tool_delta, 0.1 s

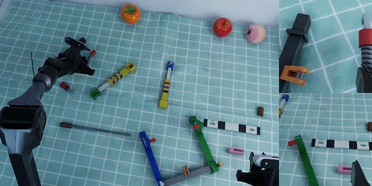R 316 785 168, 6 62 79, 100 1 -9, 24. L -205 972 579, 30 73 61, 87 4 -48, 12. Camera 1022, 0 91 42, 100 0 0

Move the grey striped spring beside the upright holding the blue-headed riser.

R500500500500500500499 L560555493487510516488
